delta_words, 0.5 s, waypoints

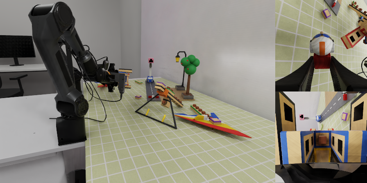R -106 170 825, 32 24 92, -6 97 -24, 31. L -198 225 946, 66 69 -30, 31 -61 -73, 28. Camera 319, 0 28 96, 100 -1 0

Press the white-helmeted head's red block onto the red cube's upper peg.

R left 24 down 11 away 1 tipaway 3 cw 5 tipleft 18 close 31 L right 15 up 39 near 38 tipnear 35 ccw 19 tipright 6 close 28
